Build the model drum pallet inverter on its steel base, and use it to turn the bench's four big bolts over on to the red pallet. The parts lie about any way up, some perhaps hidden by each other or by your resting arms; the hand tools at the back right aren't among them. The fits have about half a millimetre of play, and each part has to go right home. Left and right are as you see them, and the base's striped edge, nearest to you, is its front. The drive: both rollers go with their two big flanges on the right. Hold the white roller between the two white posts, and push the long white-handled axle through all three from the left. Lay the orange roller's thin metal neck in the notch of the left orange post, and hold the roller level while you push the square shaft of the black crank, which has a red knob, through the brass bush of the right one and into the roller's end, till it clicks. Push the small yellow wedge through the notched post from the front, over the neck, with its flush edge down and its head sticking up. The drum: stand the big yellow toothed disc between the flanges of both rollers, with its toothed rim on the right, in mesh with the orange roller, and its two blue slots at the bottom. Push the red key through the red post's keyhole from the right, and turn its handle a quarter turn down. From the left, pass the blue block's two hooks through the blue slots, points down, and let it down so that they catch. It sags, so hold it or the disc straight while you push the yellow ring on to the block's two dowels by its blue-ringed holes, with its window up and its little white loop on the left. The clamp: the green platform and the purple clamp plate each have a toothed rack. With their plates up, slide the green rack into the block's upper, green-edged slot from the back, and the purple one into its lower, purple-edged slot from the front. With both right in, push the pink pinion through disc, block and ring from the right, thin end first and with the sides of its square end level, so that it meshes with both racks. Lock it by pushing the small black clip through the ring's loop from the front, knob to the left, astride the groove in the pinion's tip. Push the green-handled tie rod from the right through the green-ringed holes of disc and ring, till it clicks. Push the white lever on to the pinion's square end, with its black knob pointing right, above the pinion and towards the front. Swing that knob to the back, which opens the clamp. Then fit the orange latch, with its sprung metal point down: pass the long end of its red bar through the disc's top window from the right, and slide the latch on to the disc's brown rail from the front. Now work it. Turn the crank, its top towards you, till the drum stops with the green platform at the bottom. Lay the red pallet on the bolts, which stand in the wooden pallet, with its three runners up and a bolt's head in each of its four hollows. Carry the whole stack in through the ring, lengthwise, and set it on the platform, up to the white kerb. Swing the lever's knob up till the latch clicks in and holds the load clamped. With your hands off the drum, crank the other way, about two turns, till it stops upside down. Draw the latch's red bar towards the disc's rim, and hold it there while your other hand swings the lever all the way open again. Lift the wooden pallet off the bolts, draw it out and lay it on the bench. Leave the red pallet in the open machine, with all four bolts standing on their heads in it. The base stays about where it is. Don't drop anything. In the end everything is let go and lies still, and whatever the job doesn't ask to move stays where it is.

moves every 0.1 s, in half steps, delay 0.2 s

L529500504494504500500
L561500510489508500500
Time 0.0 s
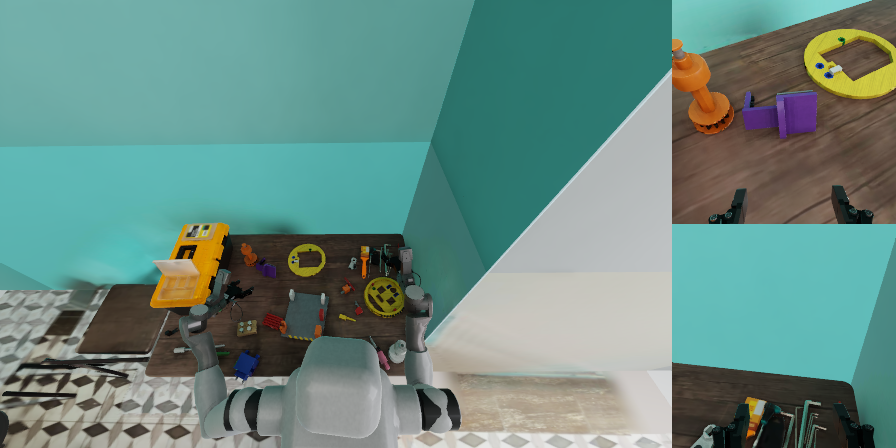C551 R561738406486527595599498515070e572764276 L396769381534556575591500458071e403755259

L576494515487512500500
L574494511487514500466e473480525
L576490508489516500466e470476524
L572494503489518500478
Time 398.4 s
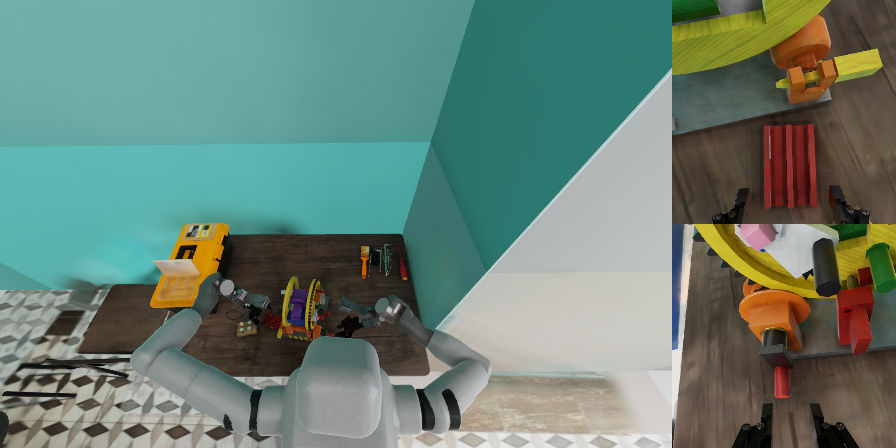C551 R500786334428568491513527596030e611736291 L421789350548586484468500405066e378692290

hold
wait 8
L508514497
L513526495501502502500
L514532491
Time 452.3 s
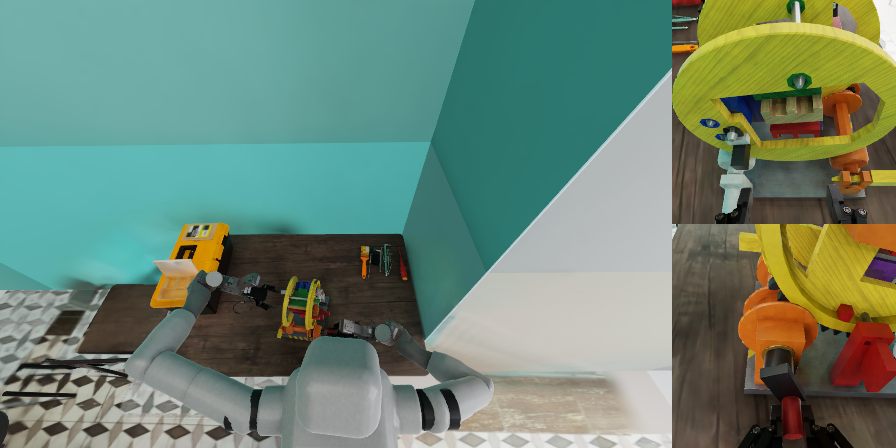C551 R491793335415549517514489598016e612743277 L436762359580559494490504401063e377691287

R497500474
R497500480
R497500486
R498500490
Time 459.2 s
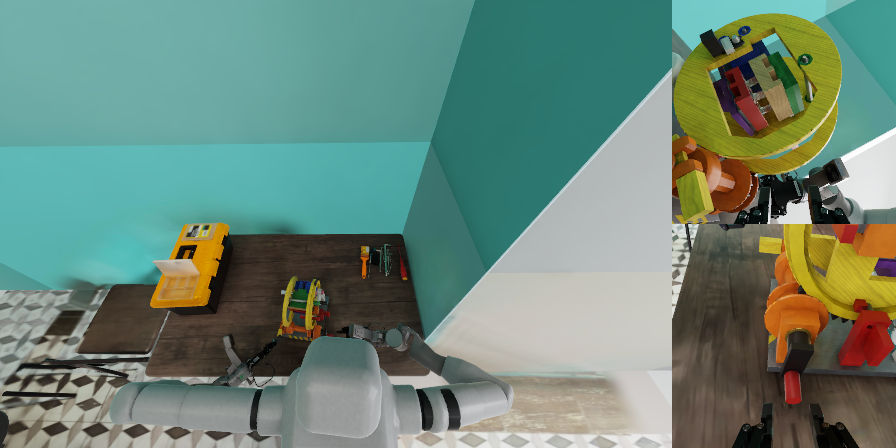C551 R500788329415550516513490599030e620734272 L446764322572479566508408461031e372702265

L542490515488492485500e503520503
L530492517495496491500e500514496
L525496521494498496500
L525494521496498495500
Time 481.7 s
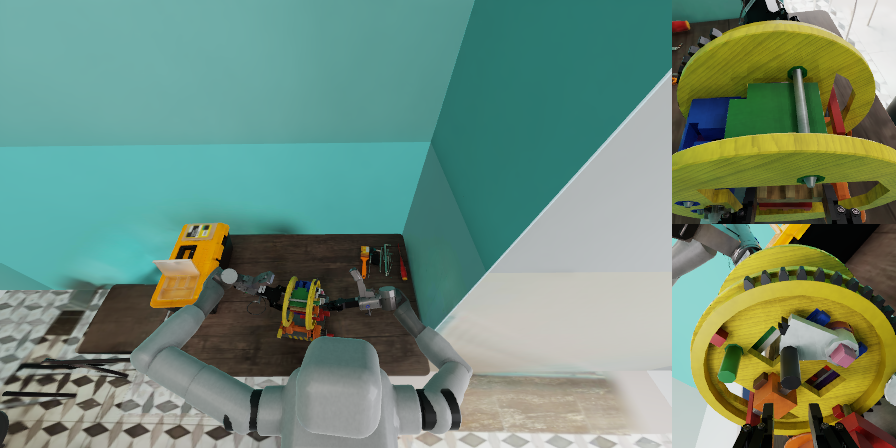C551 R486759350402517493509576564029e600747291 L452757355582555485484498401055e378691290

L501486502
L501486502
L500484500
L501484502e501486497
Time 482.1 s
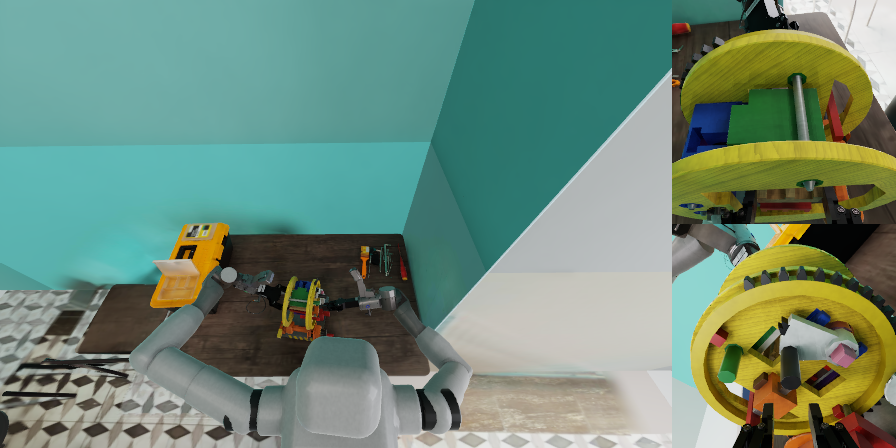C551 R486759350402517493509576564029e600747291 L452755355582555485484498401055e378690290

L501486502e502486499
L501494502
L503496501
hold
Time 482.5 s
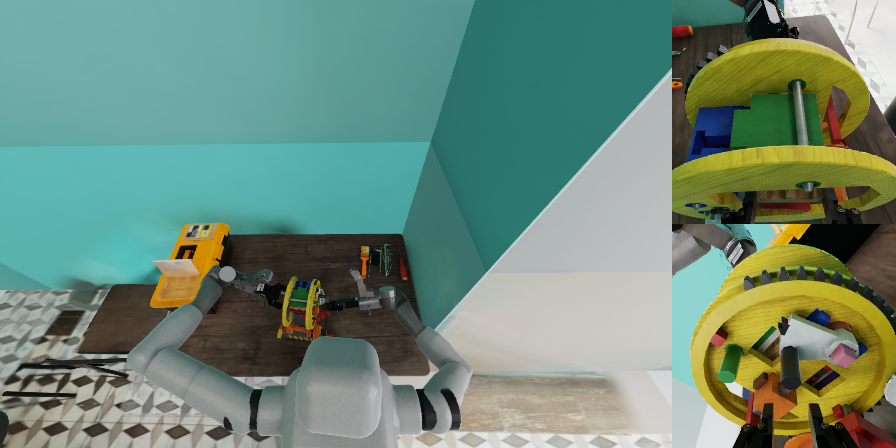C551 R486759350402517493509576564029e600747291 L452753355582555486484498401055e378688289

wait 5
L494498500
L488498502
L486500503
L486500503
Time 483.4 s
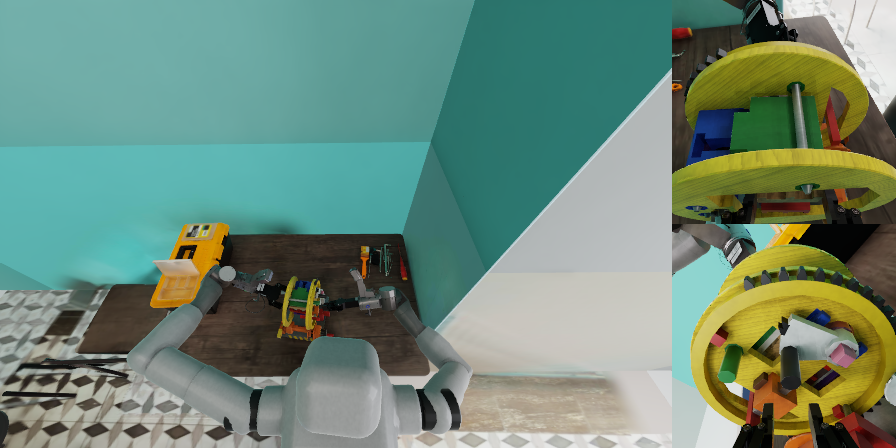C551 R486759350402517493509576564029e600747291 L451753355582555485483499401055e378688289

L484502502500498500490
L484502502
L483502500500494500490
L482502498500494500490
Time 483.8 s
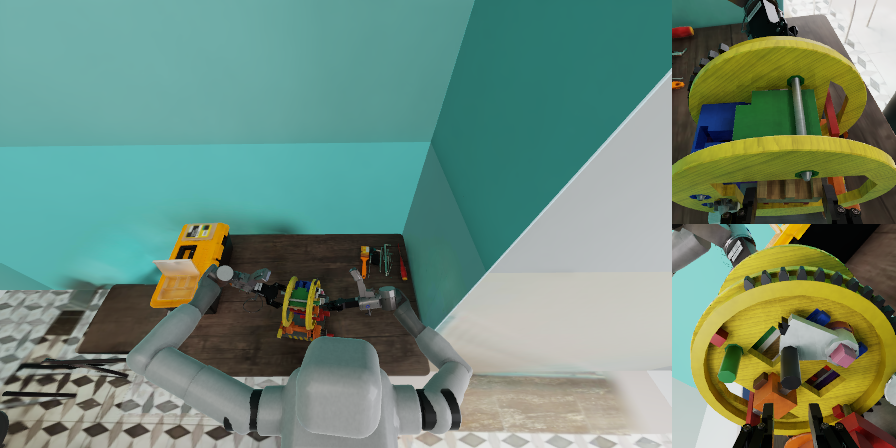C551 R486759350402517493509576564029e600747291 L449753355583555486484499401055e378688289

L484502497
L485500499500496500490
L483500500500494500490
L483502500498494501490
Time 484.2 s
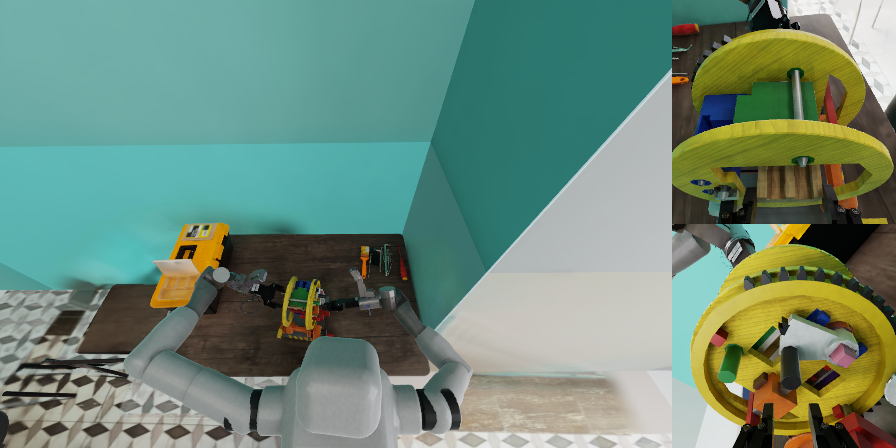C551 R486759350402517493509576564029e600747291 L446753355583554489487499401055e377689287

L485502499498494501490
L482502498
L484502497500496500490
L483502500500494500490
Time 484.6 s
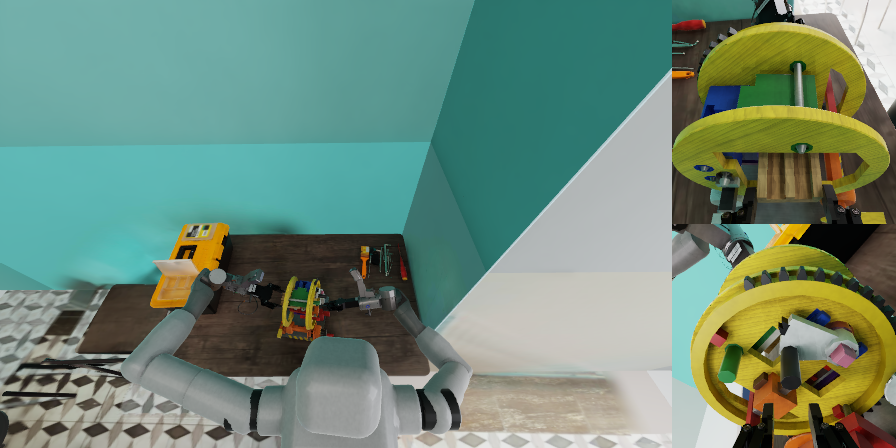C551 R486759350402517493509576564029e600747291 L443753355583554491490499400055e376689284

L483500500500494500490
L485500499
L485500499500496500490
L483502500500494500490
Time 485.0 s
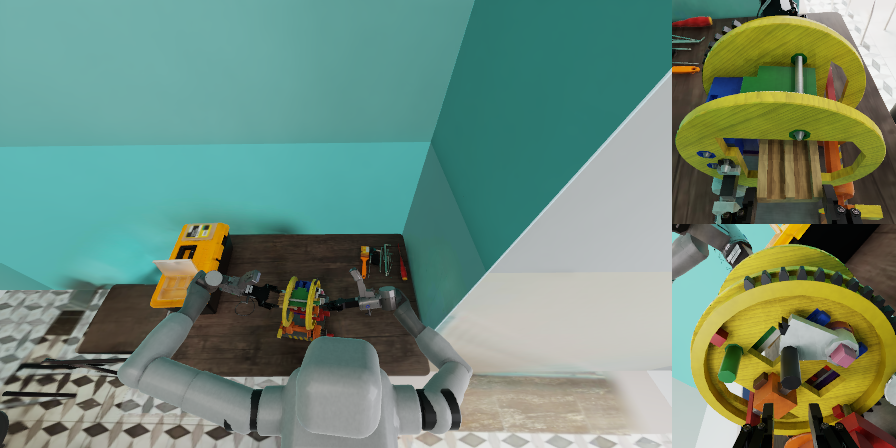C551 R486759350402517493509576564029e600747291 L441753355584554493493499400055e375690282

L482502498500494500490
L484502497498494501490
L485502499498494501490
L485500499
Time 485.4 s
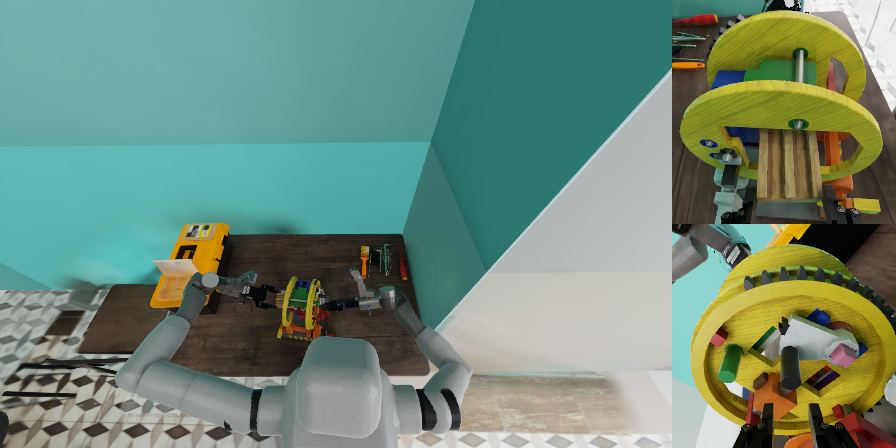C551 R486759350402517493509576564029e600747291 L438753355584554496496499400055e374690280

L484500497500494500490
L482502498501494502490
L485502499500494500490
L485500499
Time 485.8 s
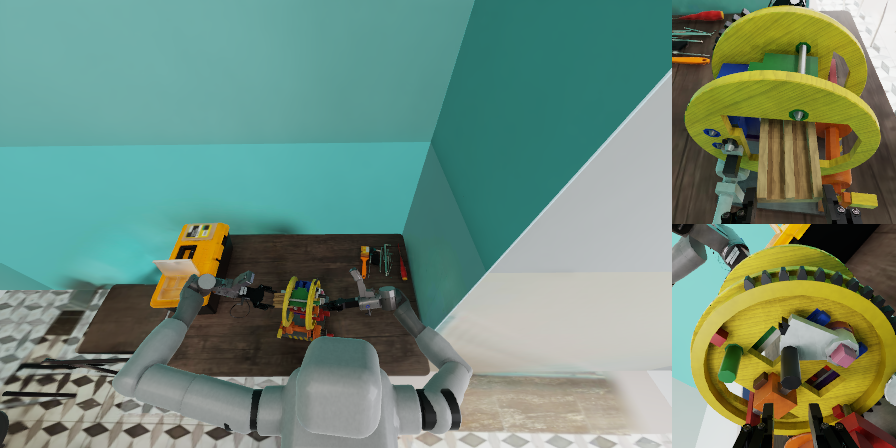C551 R486759350402517493509576564029e600747291 L435753355584555499500499400055e374691277

L482500498500494500490
L483502500500494500490
L485502499498494501490
L485502499498494501490
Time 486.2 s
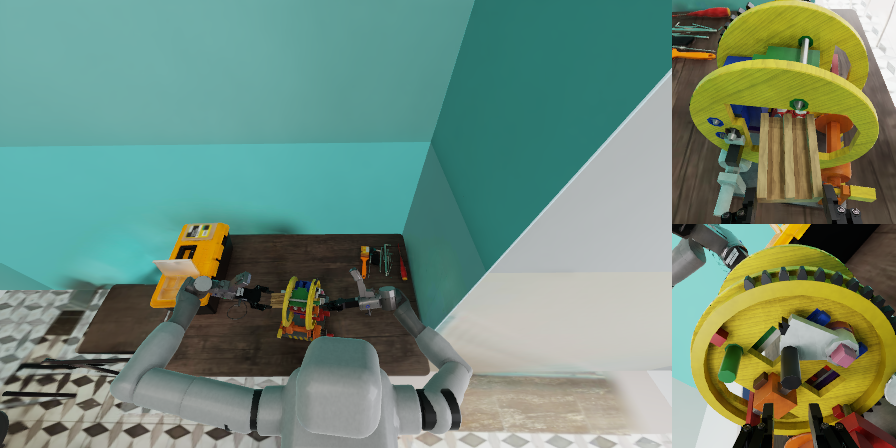C551 R486759350402517493509576564029e600747291 L433753355584555502503499400055e373692275

L485500499
L490500497
L493502498
L496502500
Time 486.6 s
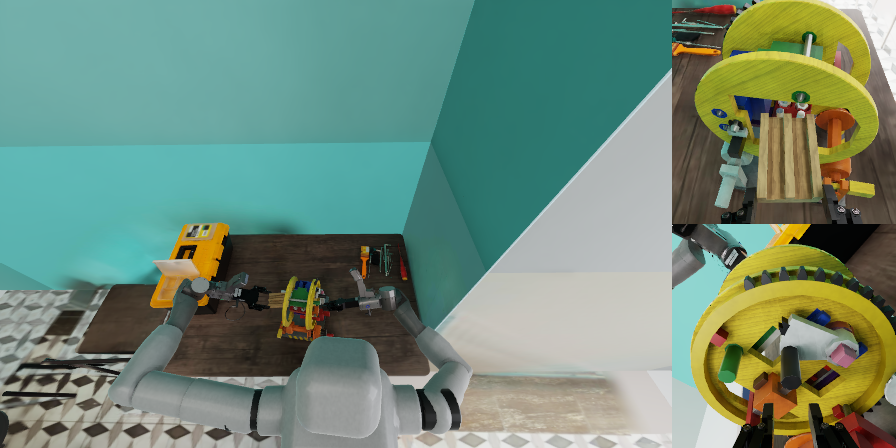C551 R486759350402517493509576564029e600747291 L431753354584555503505499400055e373692274

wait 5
L474518503498494501490
L450534508498492501490
L453536505496492501490
L465548504499486503490
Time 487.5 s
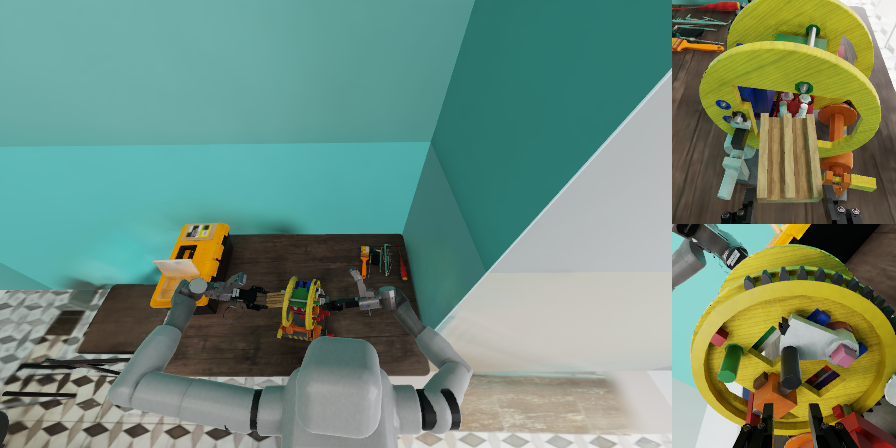C551 R486759350402517493508576564029e600747291 L427754355584555505507499400055e373692273

L474560505501478502490
L478558498500480500490
L483560494500480500490
L482566498498476501490
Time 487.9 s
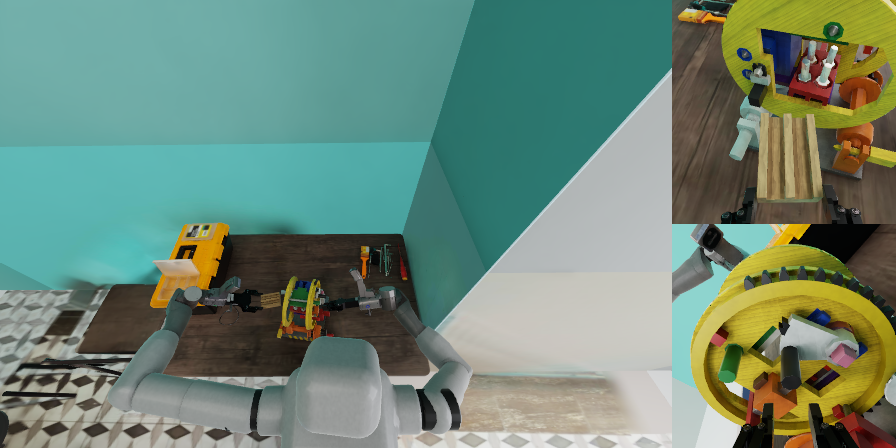C551 R486759350402517493508576564029e600747291 L419766357581556517521499402055e372694272

L487560494498482501490
L490556495497482499490
L490552497496482500490
L491550493494484500490
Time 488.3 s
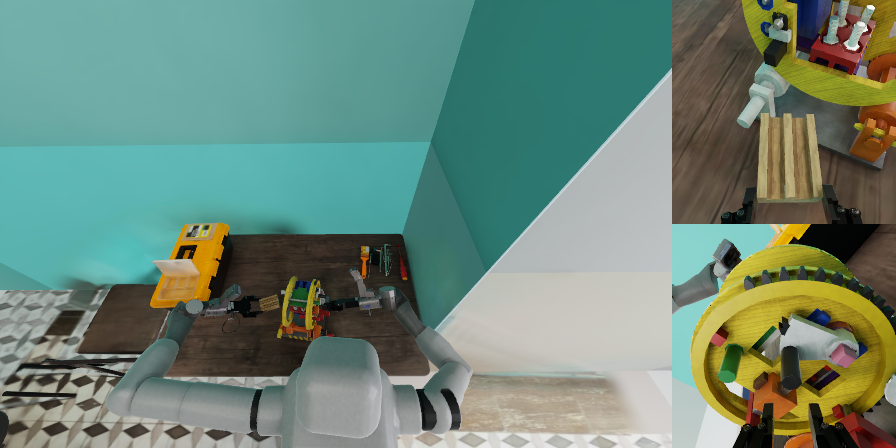C551 R486759350402517493508576564029e600747291 L416777358577556530536500407055e372695269

L494534496497488499490e500512494
L496528495496492500490e499512498
L493526498495490498490
L494522500495492498490
